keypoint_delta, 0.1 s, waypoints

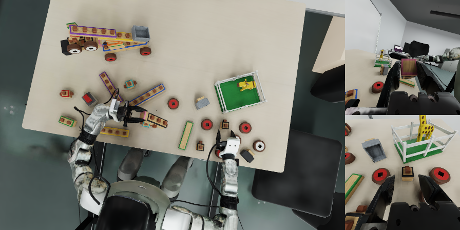R 228 884 -12, 5 49 87, 100 3 -7, 51. L -104 745 52, 95 -29 -8, -16 -27 -95, 31. Camera 935, 0 100 7, 100 0 0

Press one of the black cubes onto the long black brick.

R504503499499502501508500499 L500501500505507529495490471
